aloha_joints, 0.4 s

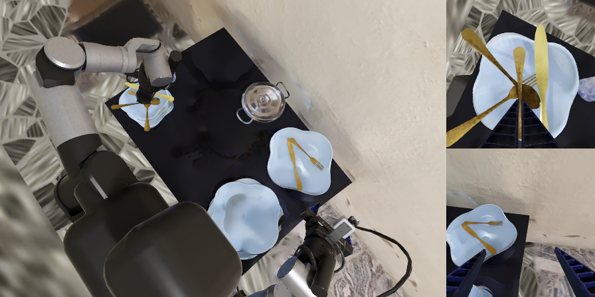R joints -10 -6 -7 -139 -15 88 -92, 433 -217 218, 80 14 -59, 14 -99 -4, 103. L joints -49 96 -73 -98 85 72 -49, 219 525 113, -27 29 -92, 87 48 -11, 6. Camera 164 -13 1098, 15 19 -97, 78 -62 0
[-0.856, 1.675, -1.274, -1.713, 1.483, 1.260, -0.854, 0.06, -0.167, -0.111, -0.127, -2.426, -0.266, 1.527, -1.610, 1.00]

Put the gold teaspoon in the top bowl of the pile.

[-0.830, 1.635, -1.294, -1.683, 1.457, 1.221, -0.867, 0.00, -0.167, -0.111, -0.127, -2.426, -0.266, 1.527, -1.610, 1.00]
